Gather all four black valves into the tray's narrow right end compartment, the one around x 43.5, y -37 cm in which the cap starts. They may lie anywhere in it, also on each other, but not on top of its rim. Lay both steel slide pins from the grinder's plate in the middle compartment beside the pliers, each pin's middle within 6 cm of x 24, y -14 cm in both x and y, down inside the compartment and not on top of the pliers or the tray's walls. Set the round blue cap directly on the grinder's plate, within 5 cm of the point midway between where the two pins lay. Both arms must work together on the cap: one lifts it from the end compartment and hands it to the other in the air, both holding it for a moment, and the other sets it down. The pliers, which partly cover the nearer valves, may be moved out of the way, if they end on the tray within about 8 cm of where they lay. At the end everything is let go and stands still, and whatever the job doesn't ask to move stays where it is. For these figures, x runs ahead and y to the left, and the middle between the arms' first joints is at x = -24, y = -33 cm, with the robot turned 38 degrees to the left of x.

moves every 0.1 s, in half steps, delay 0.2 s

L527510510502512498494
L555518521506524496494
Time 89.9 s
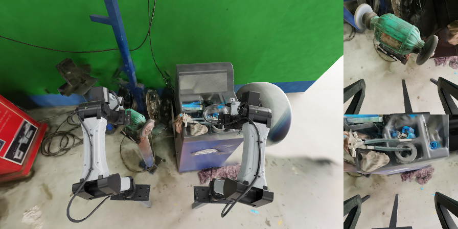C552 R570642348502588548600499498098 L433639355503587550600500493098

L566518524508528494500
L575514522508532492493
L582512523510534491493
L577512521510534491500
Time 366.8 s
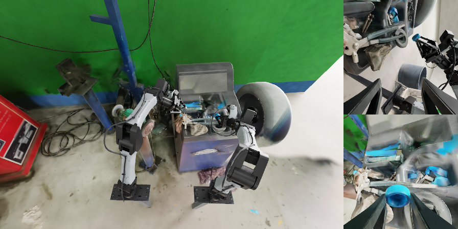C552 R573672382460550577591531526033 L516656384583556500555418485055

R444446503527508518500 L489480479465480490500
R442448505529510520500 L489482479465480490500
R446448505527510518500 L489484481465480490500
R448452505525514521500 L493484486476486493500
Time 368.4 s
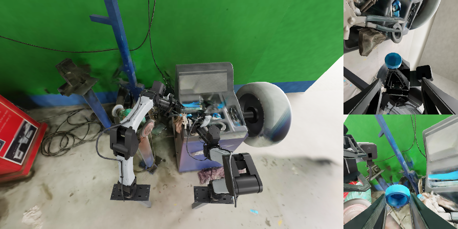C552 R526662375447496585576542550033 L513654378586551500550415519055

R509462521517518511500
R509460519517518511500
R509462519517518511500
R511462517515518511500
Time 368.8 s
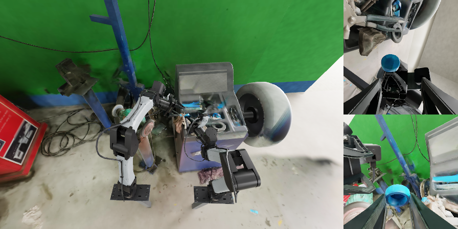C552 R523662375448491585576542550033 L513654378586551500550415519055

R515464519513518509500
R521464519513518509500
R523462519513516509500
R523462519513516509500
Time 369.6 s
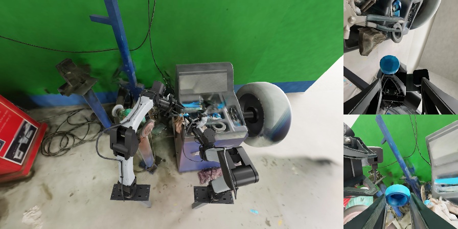C552 R522661375451488586576542549032 L513654378586551500550415519055

R509478511506506504500
R502480508506502502500
R500486504
R500492502
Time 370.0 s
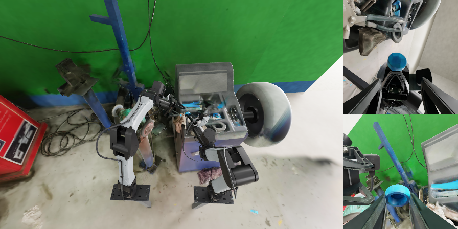C552 R523659377455485588577543547032 L513654378586551500550415519055

hold
hold
hold
hold
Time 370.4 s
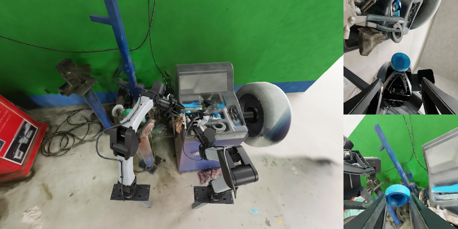C552 R523658377456483588577542547032 L513654378586551500550415519055

R500500500494496496500 L514508503
R498500500490492493500 L526516506
R498492496494494494500 L522518507
R500474492500492494500 L526528502
R500478492496490492500 L530534502
R500480492498490492500 L528538502494500502500
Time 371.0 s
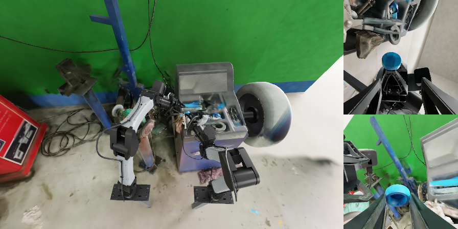C552 R523660378454490588578544545032 L514653380587550501549414518055

R497476490500490492500 L526546500492500504500
R497480490497490490500 L522550501490500505500
R499482490497490490500 L522550501490500507500
R500476492504492492500 L520548501490500507500
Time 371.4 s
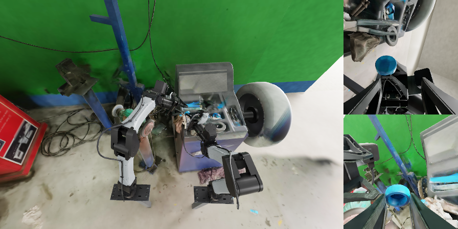C552 R523660378451498587577546544032 L518652380588548503547413516055

R498478492506492494500 L520546501492500506500
R498484492506494496500 L522544501492500504500
R500486492506496496500 L520544499492500504500
R500486492506496496500 L516546499492500504500
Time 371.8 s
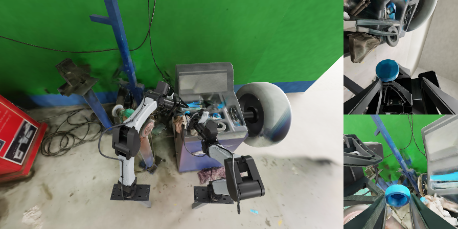C552 R523659378449502586577545545032 L520654380587549502548414517055

R498486492506496496500 L512544497492500506500
R498486492506496498500 L512542497492502506500
R496490494 L512540497492502506500
R496494496 L512540497492502506495
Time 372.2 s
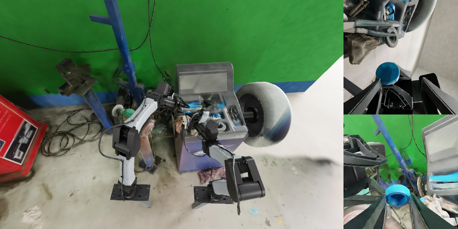C552 R524658378449501586578543546032 L521654381588548503547413517055

R498498498 L508532496494502504495
L502520496496500502490
L498508500498500500490
L498500502500500500490
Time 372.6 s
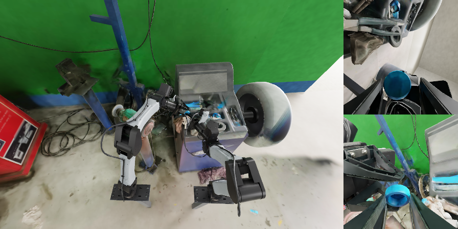C552 R523657377446500584577542548032 L522659380586550500550415519049

L500496502502500500490
L500496504502500500490
L500496502502500500490
L500496502502500500490
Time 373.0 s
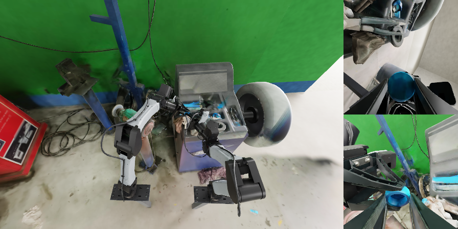C552 R523657377446500584577542548032 L522660380586551500550416520034

L500496502500500500495
L500496502500500500495
L500496504502500500495
L500496502502500500505
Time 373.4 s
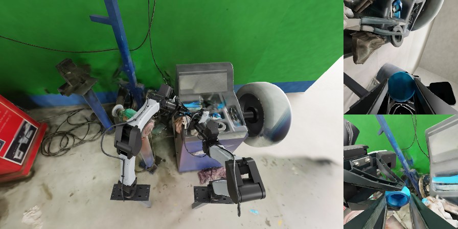C552 R523657377446500584577542548032 L522660380586551500550416520034

L500496502
L500496502
L500496502
L500496502
L498498502
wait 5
R500502500500500500514
R500502500500500500514
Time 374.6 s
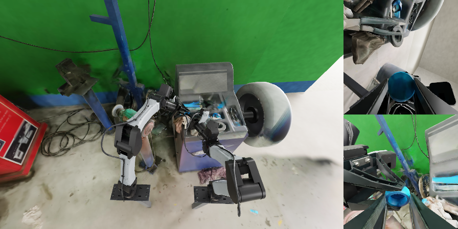C552 R523657377447500584577542548032 L522660380586551500550416520034

R500502500500500500509
R500504500
R500504500 L502496498
R500504500 L502496498
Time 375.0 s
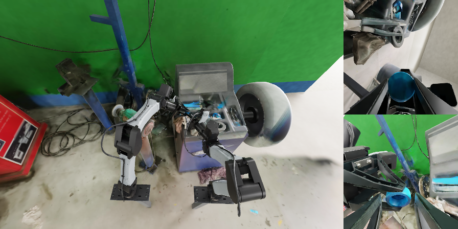C552 R523657377447500585577542549045 L522660380586551500550416520034

R500504500
R500504500
R511504479
R524504461
R534506440
R536516432494496500500
R536520430492494498500 L472490494504500500500
R536520430492490500500 L443482487506500504500
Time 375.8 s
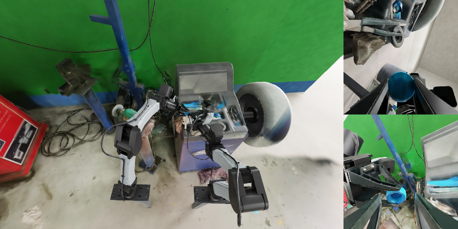C552 R529654373450497587579541546046 L522660380586551500550416519034

R517518447494488500500 L449480483506500504500
R515520451494486500500 L437476478516500505500
R523524451490488501500 L430480462523500509500
R525524450490488501500 L427490458521500511500
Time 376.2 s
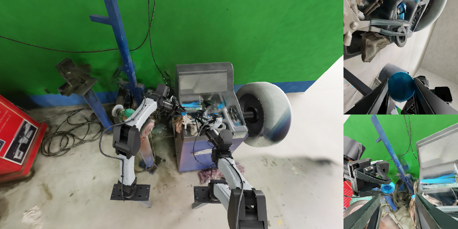C552 R537652365452496588580540546046 L517660380585553501552417518034

R504520464494486500500 L421500459523498515500
R487528477492484502500 L417510455525498519500
R483536483488488503500 L415518451525498523500
R487534487488490503500 L413516451529498522500
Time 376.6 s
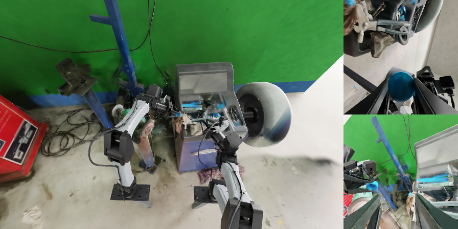C552 R543650360451496587580539546046 L506656375583555507555417509034

R489532489490492503500 L411518451530498524500
R489530489492492502500 L411522451530496524500
R492526492492494502500 L411526453530498524500
R494514496 L411530453528498526500
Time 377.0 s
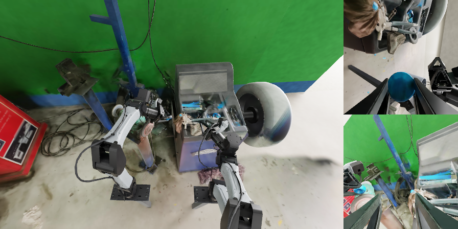C552 R542652359449498586578540548046 L493657368578561517562422498034

R498506498 L413530455528498524500
R500506500 L413534457528498526500
R500506500 L413538457528498526500
L416538461526500525500
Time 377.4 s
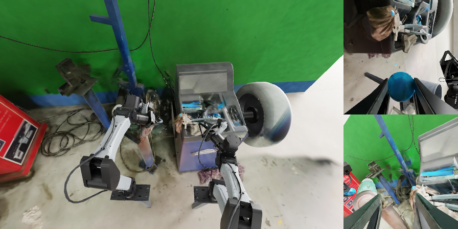C552 R541654358447499585577541549046 L481658363572564527569428488034

L416542463526500525500
L416546465526500525500
L422548467526502525500
L424548472528502524500
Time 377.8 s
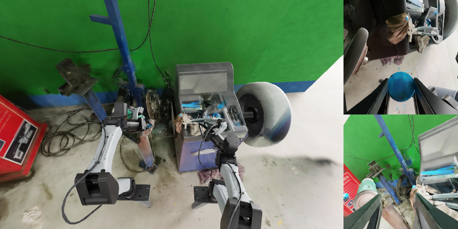C552 R541654358447499585577542549046 L468660358564566539576438480034

L422550477528504524500
L427550478526504525500
L431552482527506522500
L435554486527506520500
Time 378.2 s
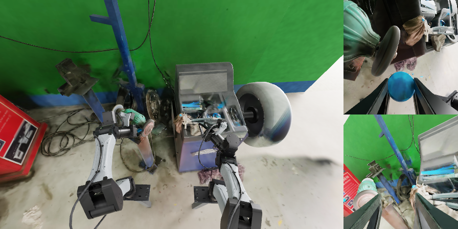C552 R541654358447499585577542548046 L452666355554567552584453474034

L437556486525506519500
L441558489525506519500
L444560495525506517500
L454560495521506513500
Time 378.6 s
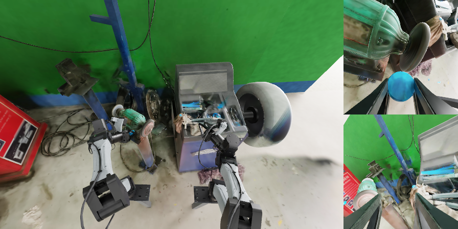C552 R541654358447500585577542548046 L438673355545564563589468469034

L458568499517506511500
L458570503517506509500
L468566500512506505500
L472570504510504503500
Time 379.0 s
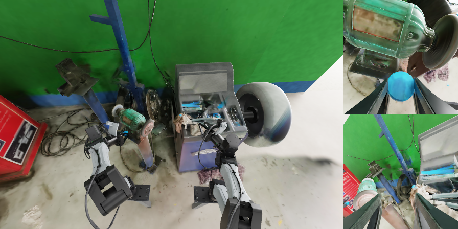C552 R541655358447500585577542548046 L429679357539559571592482465034

L473570510512504505500
L480564505508502500500
L486568505504502498500
L489564511504502498500
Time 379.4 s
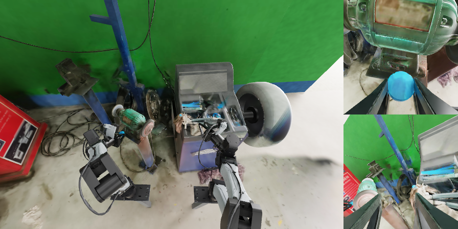C552 R541655358447500585577542548046 L419688362534553578593495463034

L490566509502500496500
L502552496498500492500
L506546494498500492500
L504540496500500494500
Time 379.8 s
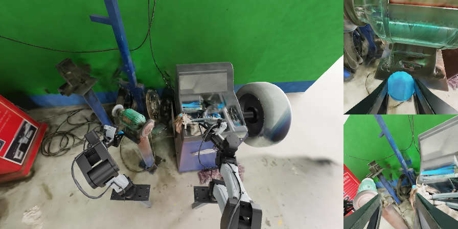C552 R541655358447500585577542548046 L414696366533550580592501462034

L506544496498498492500
L510542493495498490500
L510538491495498490500
L511536491493498490500
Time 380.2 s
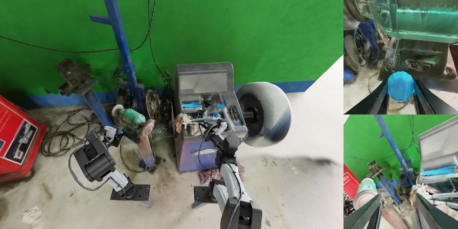C552 R541655358447500585577542548046 L412699369532548582592505462034

L513534489493498488500
L511534491493498490500
L511532491493498490500
L511528489493498488500
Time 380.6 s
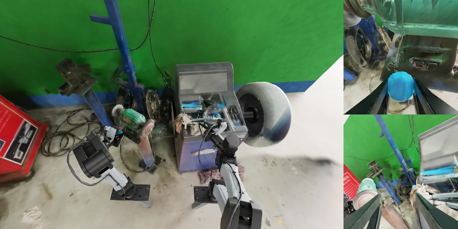C552 R541655358447500585577542548046 L411702370531547583592506462034

L511520487493498490500
L513516487493498490500
L513514487495498490500
L513514487495498490500
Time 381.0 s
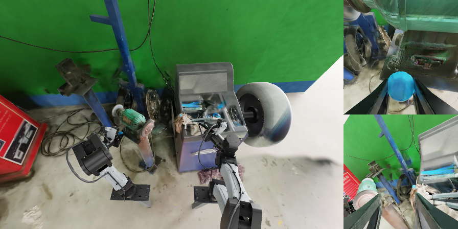C552 R541655358447500585577542548046 L410704371531547582592505462034

L513514487493498490500
L513516485493498490500
L511512489496500492500
L508508492
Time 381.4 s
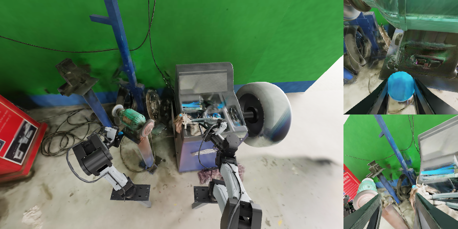C552 R541655358447500585577542548046 L411704370531547582593504462034

L504504496
L504502498
hold
hold
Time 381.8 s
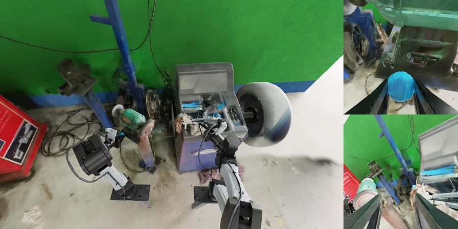C552 R541655358447500585577542548046 L412705369533547582593501462034

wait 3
L504514508
L509526515
L511534519
L513534519
L507524516
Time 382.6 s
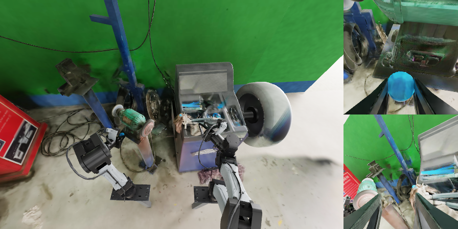C552 R541655358447500585577542548046 L413708370534547582592501462034

L503520514
L501516514498496504500
L501516512498496504500
L501514512498496504500
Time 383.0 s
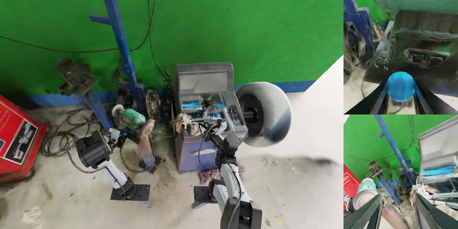C552 R541655358447500585577542548046 L415712373535547581592499461034

L501512512
L501510514
L499508512
L497506510
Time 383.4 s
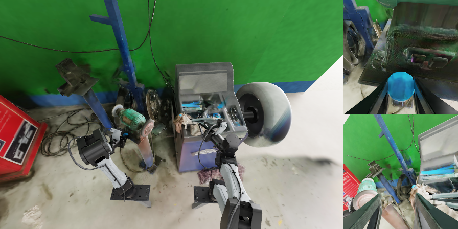C552 R541655358447500585577542548046 L416714374535547581592499461034

L495506510
L494506508500496504500
L494506508
L494504508
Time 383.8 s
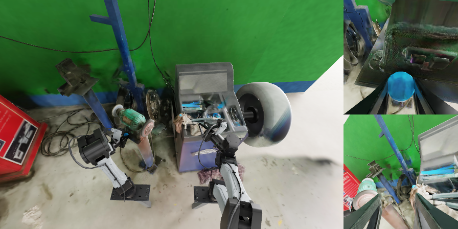C552 R541655358447500585577542548046 L416715374535547581592499461034

L494504508
L494504508
L494504508
L494504508
L494506508
L494506508
L494504508
L494504508
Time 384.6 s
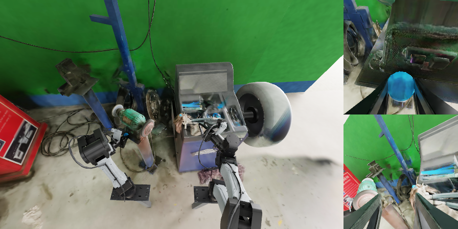C552 R541655358447500585577542548046 L416715374534547582592499462034

L494504508
L494504508
L496502506498496504514
L498500502498496504509
L496500500498496504518
L494500500498496504512
